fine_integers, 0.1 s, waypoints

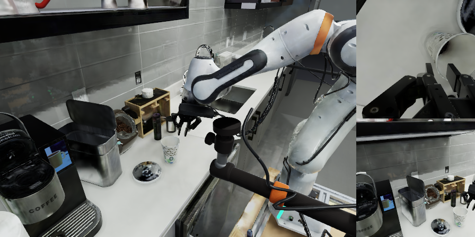R 466 90 326, 16 14 -98, 73 65 21, 26. Camera -2 724 851, 53 -69 -50, -79 -61 0
46570,9036,32621,12343,27712,2907,2583

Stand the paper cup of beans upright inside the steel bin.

47252,9781,29287,12485,27818,2936,2579
